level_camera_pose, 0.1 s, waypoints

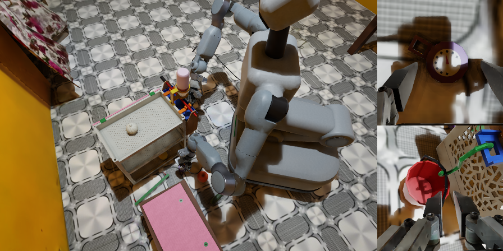R 0 1187 803, -23 71 -67, -81 -52 -27, 15. L -43 1346 462, -27 95 -15, -50 -1 87, 72. Camera 1366, 0 87 50, 100 0 0
R500797451477571433419448473015 L489837366473595485450499587072

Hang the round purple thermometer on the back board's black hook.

R500797451477570433419447473016 L489838365473595485450500587072
